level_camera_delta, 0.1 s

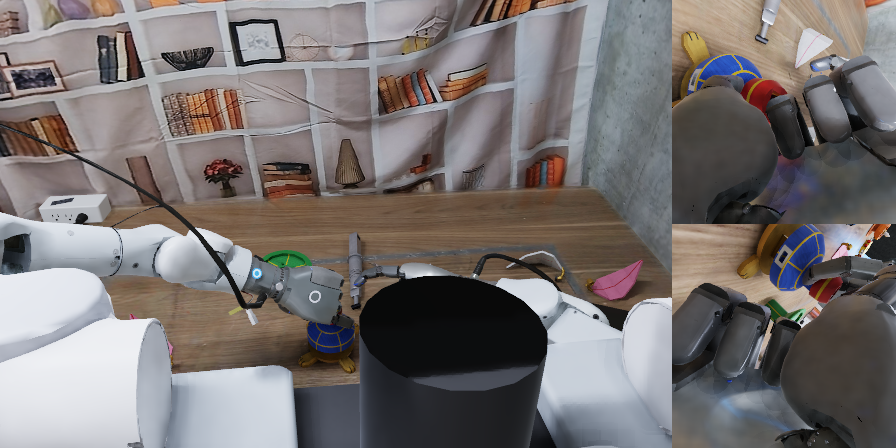R 62 697 701, -86 37 -35, 27 -26 -93, 96, tips -46 -118 228, -46 -234 226, -7 -148 128, 12 -151 122, 32 -151 116. L -13 734 714, 18 74 65, 98 -12 -13, 28, tips -40 151 229, -43 190 232, -12 147 136, 10 149 133, 29 151 125. Camera 813, 0 59 81, 100 0 0

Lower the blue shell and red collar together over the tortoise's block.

R500500500 L500508500500500500472t500499500i500500500
